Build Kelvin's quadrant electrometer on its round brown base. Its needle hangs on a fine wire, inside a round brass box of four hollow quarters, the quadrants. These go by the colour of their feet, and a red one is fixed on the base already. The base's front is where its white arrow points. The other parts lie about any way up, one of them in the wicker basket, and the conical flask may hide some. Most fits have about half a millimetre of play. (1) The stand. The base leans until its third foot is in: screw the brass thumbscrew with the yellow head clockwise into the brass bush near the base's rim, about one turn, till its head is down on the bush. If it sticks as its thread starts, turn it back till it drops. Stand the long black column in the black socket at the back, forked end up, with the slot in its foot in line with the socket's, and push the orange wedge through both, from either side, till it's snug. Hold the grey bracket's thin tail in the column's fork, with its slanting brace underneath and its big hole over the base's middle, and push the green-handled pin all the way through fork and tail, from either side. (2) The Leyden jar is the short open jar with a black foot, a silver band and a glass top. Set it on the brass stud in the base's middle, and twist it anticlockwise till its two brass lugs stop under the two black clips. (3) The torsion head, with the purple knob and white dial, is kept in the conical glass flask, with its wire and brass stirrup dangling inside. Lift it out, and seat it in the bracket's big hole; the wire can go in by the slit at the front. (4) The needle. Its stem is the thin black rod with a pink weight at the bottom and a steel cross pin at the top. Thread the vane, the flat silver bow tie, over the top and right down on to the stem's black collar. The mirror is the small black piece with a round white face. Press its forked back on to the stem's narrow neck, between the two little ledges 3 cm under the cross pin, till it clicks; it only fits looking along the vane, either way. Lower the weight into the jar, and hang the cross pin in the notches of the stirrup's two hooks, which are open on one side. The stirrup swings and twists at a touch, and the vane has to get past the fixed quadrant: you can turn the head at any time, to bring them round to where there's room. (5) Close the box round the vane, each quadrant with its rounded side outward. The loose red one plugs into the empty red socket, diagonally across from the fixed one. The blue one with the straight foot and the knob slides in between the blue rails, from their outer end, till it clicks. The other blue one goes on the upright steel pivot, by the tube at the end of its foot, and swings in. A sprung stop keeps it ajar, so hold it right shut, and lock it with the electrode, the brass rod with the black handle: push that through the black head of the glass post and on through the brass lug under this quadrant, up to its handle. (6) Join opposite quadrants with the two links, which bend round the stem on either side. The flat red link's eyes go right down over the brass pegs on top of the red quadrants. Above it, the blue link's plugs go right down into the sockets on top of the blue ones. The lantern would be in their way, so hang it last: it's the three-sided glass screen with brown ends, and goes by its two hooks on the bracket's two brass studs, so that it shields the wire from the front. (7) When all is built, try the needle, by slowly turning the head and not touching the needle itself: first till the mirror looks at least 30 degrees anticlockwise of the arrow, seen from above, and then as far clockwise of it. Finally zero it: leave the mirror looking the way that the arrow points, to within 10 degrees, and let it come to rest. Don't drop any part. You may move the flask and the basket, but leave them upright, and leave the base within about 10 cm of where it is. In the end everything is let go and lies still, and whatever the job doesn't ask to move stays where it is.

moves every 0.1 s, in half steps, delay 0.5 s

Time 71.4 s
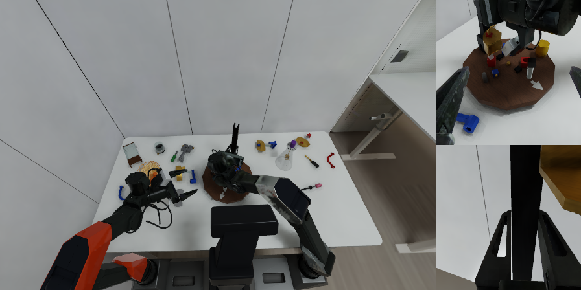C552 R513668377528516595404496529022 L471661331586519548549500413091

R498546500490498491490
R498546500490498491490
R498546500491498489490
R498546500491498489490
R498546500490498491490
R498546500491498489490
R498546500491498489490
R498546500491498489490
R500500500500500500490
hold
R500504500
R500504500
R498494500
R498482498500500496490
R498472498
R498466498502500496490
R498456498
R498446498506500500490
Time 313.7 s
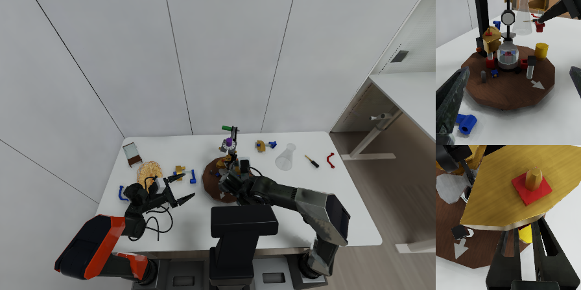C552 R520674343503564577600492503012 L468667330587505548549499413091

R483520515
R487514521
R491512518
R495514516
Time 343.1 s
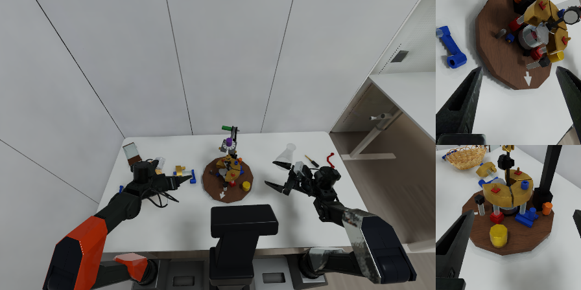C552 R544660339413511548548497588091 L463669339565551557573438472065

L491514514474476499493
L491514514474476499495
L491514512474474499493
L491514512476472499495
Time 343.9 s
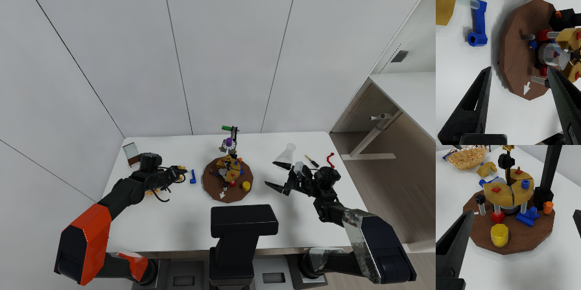C552 R544660339413511548548498588091 L458673344547570554571433524048

L491514514480472503495
L491516514480470503500
L493516512482470503500
L491516514482468505500
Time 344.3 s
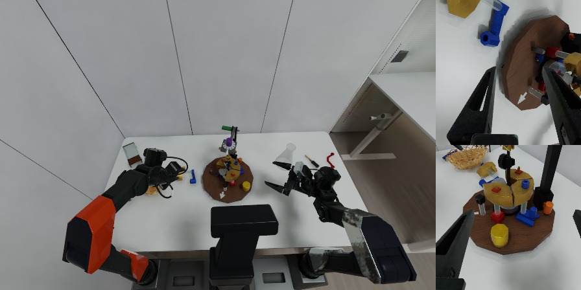C552 R544660339413511548548498588091 L456676346536578551562439549040

L491516514482468505500
L491516514484468505500
L489516513486468505500
L491516514486468507500
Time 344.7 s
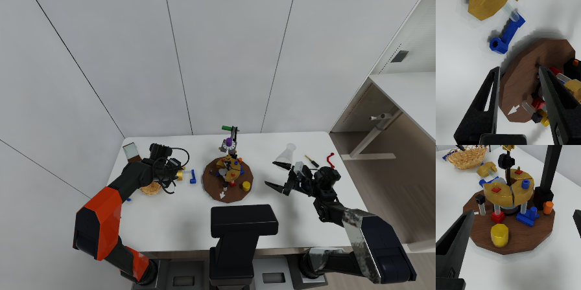C552 R544660339413511548548498588091 L453678348525585546549448570035

L491516516488468507500
L491518516488468507500
L489518513489468509500
L489516515491468512500
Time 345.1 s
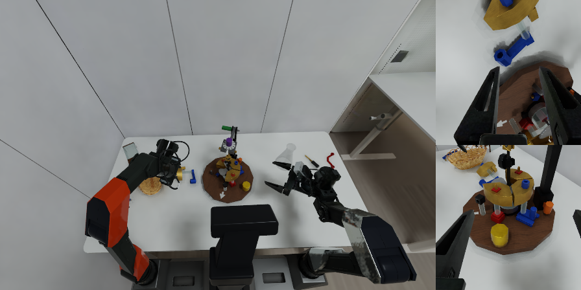C552 R544660339413511548548498588091 L450681350512591540531458585035

L489518513491466512500
L491518516493466512500
L491522516495470512500
L491526516495476510500
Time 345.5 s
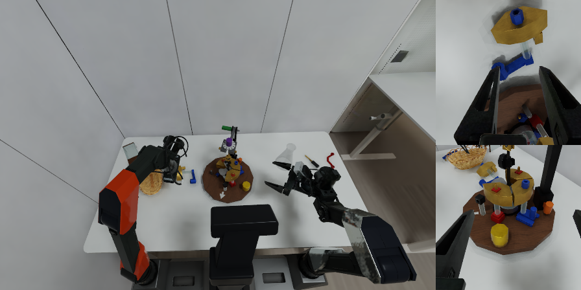C552 R544660339413511548548498588091 L448683352498594534511466594035

L494520508496486506500
L496518506
L496518506
L494518506
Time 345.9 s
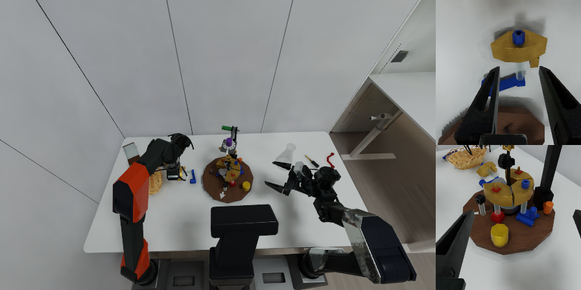C552 R544660339413511548548498588091 L445685355483595528489470595035

L494518504
L492518504
L494516506
L494514504
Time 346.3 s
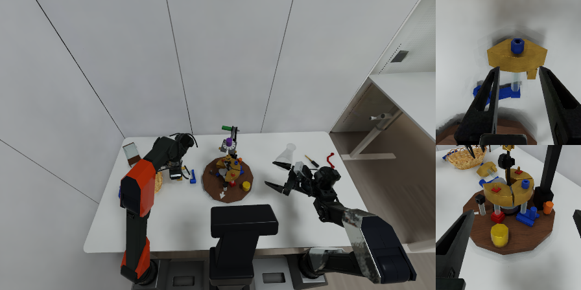C552 R544660339413511548548498588091 L444689356478594524483472594035

L496508502
L498504500
hold
hold
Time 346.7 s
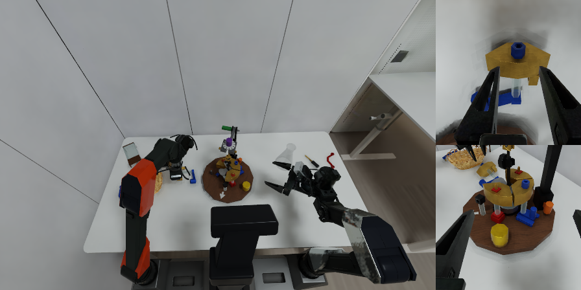C552 R544660339413511548548498588091 L443692357477594524483472594035

L494514506
L492526508500500502500
L490530505
L492526504
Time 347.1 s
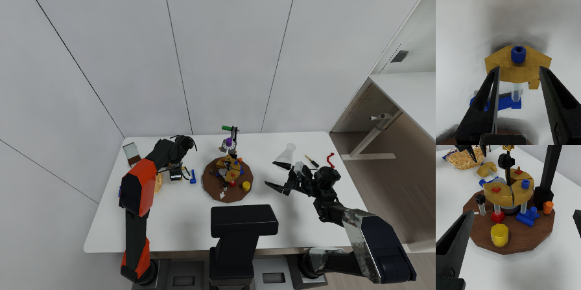C552 R544660339413511548548498588091 L443693357477594524483472594035

L492522504
L494520502
L496516502
L496516502
L496516504
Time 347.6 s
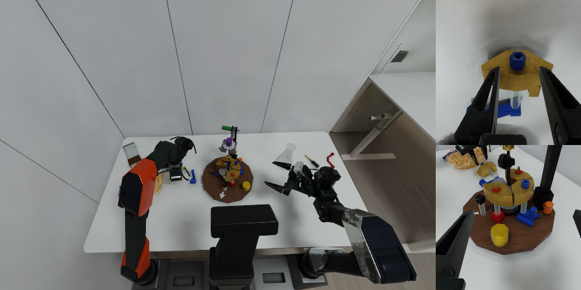C552 R544660339413511548548498588091 L442696358477594525483471594035

L496516504
L496512502
L498508500
L498506500498498502466
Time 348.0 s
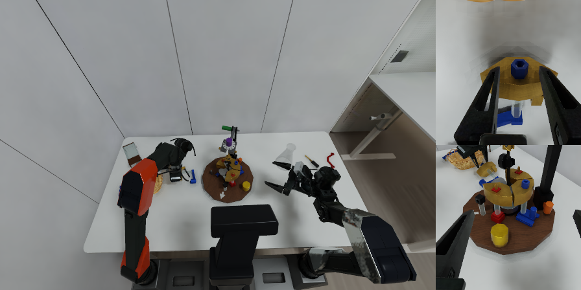C552 R544660339413511548548498588091 L441699359477594524483471594035

L500504500498500500466
L500506500498500500480
L498504500498500500485
L498504500498500502485
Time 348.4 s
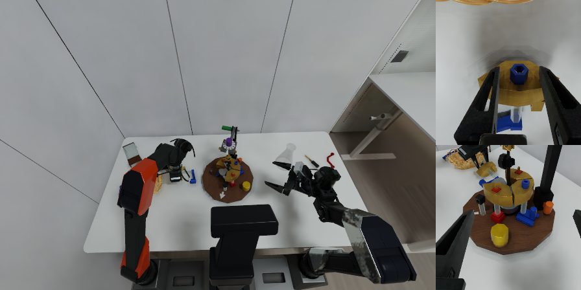C552 R544660339413511548548498588091 L440701359477594525483471594035

L498504500498500502485
L500504500
hold
hold
